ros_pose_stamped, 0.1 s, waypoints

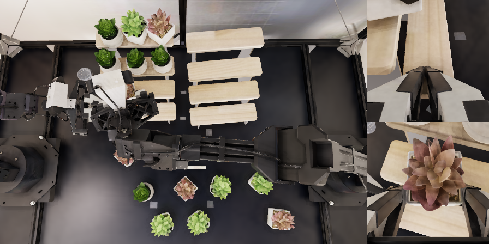R 190 146 135, 67 22 -71, 29 -96 -1, 50. L 171 205 65, 3 -92 -38, -100 -3 -1, 0. Camera -4 -4 713, 21 0 -98, 0 -100 0
right_pose: {position: {x: 0.1898, y: 0.1464, z: 0.1354}, orientation: {x: -0.915, y: -0.135, z: -0.375, w: 0.063}}
right_gripper: {position: 0.0503}
left_pose: {position: {x: 0.1713, y: 0.2048, z: 0.0655}, orientation: {x: 0.594, y: -0.582, z: 0.400, w: 0.385}}
left_gripper: {position: 0.0000}

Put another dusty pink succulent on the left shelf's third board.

right_pose: {position: {x: 0.1960, y: 0.1445, z: 0.1248}, orientation: {x: -0.917, y: -0.128, z: -0.374, w: 0.053}}
right_gripper: {position: 0.0294}
left_pose: {position: {x: 0.1656, y: 0.2079, z: 0.0568}, orientation: {x: 0.602, y: -0.581, z: 0.388, w: 0.386}}
